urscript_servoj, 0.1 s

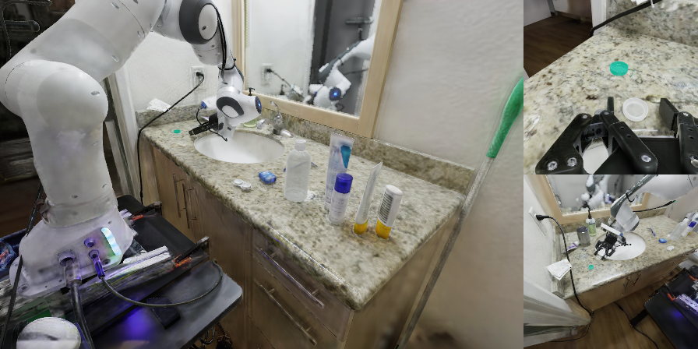R joints 6 49 15 -94 62 116 42, 547 408 14, -31 85 -43, 94 35 1, 59. Camera -94 -581 380, 66 60 -45, 68 -73 2
servoj([0.1045, 0.8610, 0.2681, -1.6325, 1.0860, 2.0280, 0.7331])
rq_move(85)

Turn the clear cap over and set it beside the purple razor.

rq_move(94)
